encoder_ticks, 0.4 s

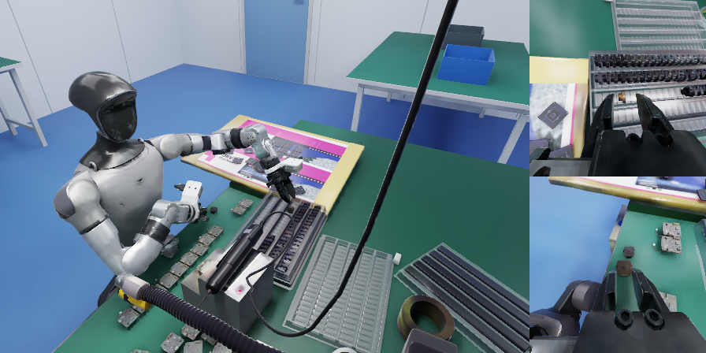R joints -50 -5 67 -22 35 62 12, 88 161 48, -20 75 -63, 97 26 0, 20. L joints -40 72 -4 13 -76 73 1, 336 289 108, 60 -14 -79, -6 -99 12, 29. Camera 641 -440 729, -39 72 -57, 88 47 0
1479,1996,2808,1794,2448,2758,2181,20,1592,2871,2003,2193,1183,2878,2054,29

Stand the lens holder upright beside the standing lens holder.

1478,1998,2811,1819,2440,2748,2199,8,1582,2862,1991,2192,1180,2871,2087,30
